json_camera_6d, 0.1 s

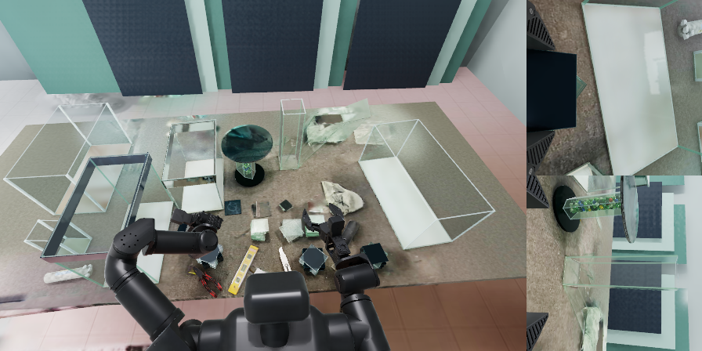R 226 129 1068, -23 -59 78, 97 -20 14, 108. L -354 261 1111, -56 43 71, 14 -79 60, 89. Camera 1178, -3 -62 -79
{"right": {"position": [0.226, 0.129, 1.068], "rotation": [-0.077, -0.785, -0.615, 0.970, -0.201, 0.135], "gripper": 0.108}, "left": {"position": [-0.354, 0.261, 1.111], "rotation": [-0.817, -0.434, -0.379, 0.144, -0.790, 0.596], "gripper": 0.089}}

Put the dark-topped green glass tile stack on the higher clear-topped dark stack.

{"right": {"position": [0.226, 0.129, 1.068], "rotation": [-0.077, -0.785, -0.615, 0.970, -0.201, 0.135], "gripper": 0.108}, "left": {"position": [-0.320, 0.276, 1.101], "rotation": [-0.808, -0.480, -0.343, 0.209, -0.777, 0.594], "gripper": 0.049}}
